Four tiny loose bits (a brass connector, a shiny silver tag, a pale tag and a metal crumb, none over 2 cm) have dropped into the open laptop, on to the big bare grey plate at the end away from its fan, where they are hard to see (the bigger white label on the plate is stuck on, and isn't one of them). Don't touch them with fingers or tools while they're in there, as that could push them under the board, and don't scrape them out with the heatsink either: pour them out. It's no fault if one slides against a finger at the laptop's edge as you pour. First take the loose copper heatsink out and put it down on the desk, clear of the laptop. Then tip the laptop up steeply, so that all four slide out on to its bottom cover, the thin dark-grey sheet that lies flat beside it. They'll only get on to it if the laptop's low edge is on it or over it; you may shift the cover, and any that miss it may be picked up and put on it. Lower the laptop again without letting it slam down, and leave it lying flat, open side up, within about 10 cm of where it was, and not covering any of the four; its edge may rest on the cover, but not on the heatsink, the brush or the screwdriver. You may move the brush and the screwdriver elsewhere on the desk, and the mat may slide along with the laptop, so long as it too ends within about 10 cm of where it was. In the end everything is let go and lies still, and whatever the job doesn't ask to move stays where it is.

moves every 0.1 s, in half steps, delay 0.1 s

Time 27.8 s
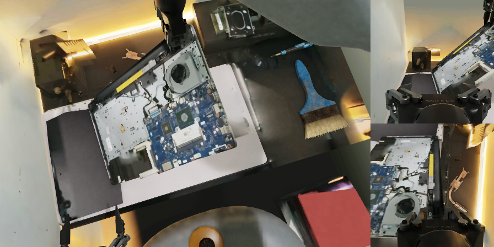C576 R486629319497600500465499594035e563550268 L445656243480527594598499521102e485628084

R479472503508502485490
R482476506509502488490e441462473
R496486509506502491490
R505492514505500495490
R509498514
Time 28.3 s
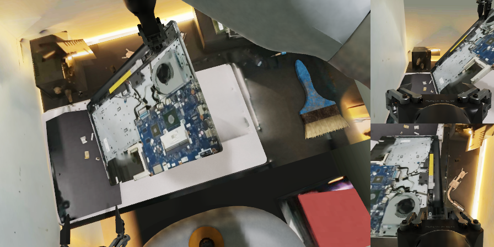C576 R480624317507600503465499594035e550543263 L445656243480527594598499521102e485628084

R509498514
R509498514
R509498514
R509498514
R507498512
R504498509
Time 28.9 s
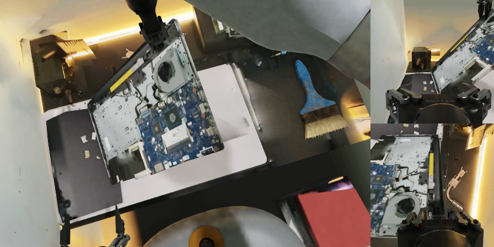C576 R481623318507600504465499594035e550543263 L445656243480527594598499521102e485628084

R501500504
hold
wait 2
R509508504499502504490
R517514506498502508490
R529526509497502512490
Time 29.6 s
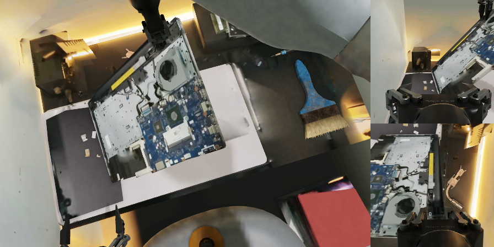C576 R483624320505600504466498594035e554543264 L445656243480527594598499521102e485628084

R533532508494502515490e561498512
R542544506491502519490e573504513
R550550508491502519490
R552560506491502522490
R550568504490502526490
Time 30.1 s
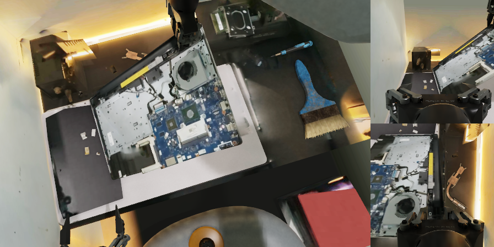C576 R494635323488599499468497595035e572548268 L445656243480527594598499521102e485628084

R549576503487502528490
R547580503487502530490e580556503
R541584500487502530490e572562499
R538586497487502528490
R528584494489502530490
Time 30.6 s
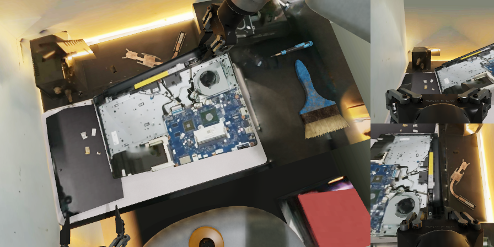C576 R506654326464593492470497595035e592562269 L445656243480527594598499521102e485628084

R524584493487502530490
R518578494488502526490
R512572493490502524490
R506562491491500522490
R502558490491500520490e502566492
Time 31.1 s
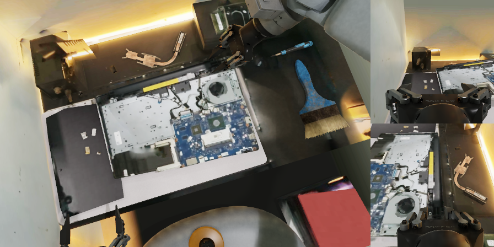C576 R512672327444582486472497596035e599578267 L445656243480527594598499521102e485628084

R498542491492500515490e498554493
R496534491493500513490
R492522492495500511490
R492518490496500509490
R490512491496500507490
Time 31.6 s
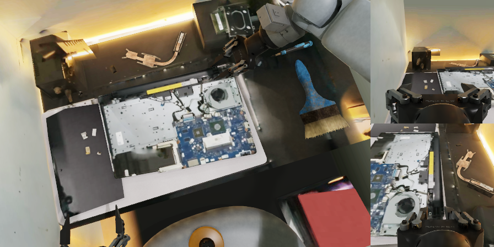C576 R513680327437576484473498596035e598587266 L445656243480527594598499521102e485628084

R489510493496500507490
R489508493498500508490
R489510493498498508490
R490510491498498508490
R490512491
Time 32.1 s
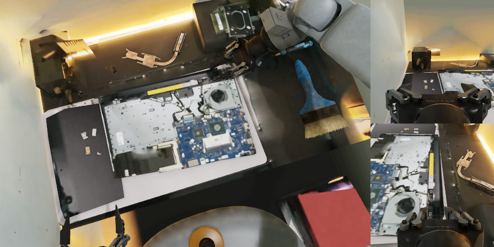C576 R513682327434573483473498596035e597590266 L445656243480527594598499521102e485628084

R490512491
R490512491
R490512491
R490512489
R490512489
